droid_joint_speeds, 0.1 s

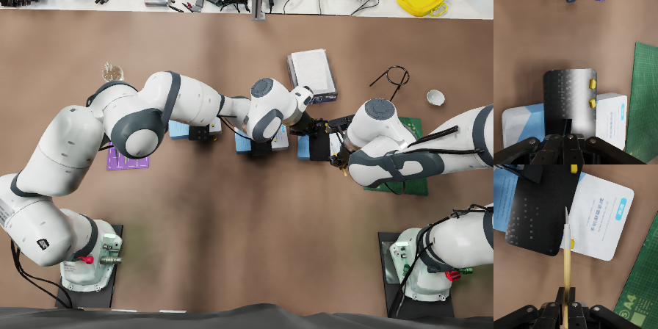R joints 21 -6 22 -162 7 155 19, 265 -287 75, -3 -2 -100, 28 -96 1, 7. L joints -41 57 -24 -85 -8 167 -42, 393 -205 45, 0 -58 -82, 0 -82 58, 1. Camera -150 25 1118, 36 1 -93, 3 -100 0

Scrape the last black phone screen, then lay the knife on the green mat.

[-0.09, 0.18, -0.09, 0.22, -0.19, -0.09, -0.34, 1.00, 0.00, 0.00, 0.00, 0.00, 0.00, 0.00, 0.00, 1.00]
